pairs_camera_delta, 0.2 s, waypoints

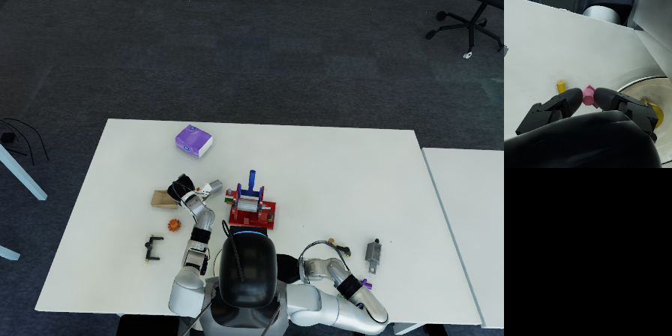R 86 348 952, -3 57 82, -98 15 -15, 12, tips -13 76 127, -13 96 125, -50 43 60. L -217 83 1111, 8 22 97, -51 -83 23, 38, tips 9 58 125, 10 104 132, 45 40 55. Camera 1053, 3 -56 -83

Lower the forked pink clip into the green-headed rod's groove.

R: position x=-1 y=-10 z=+3 rotation rx=-7.6 ry=+1.2 rz=+10.0 grip=-12 index index_x=+0 index_y=+0 index_z=+0 middle middle_x=+0 middle_y=+0 middle_z=+0 | L: position x=+0 y=+0 z=+0 rotation rx=+0.2 ry=-0.1 rz=-0.5 grip=+6 thumb thumb_x=+0 thumb_y=+1 thumb_z=+0 index index_x=+0 index_y=-1 index_z=+0
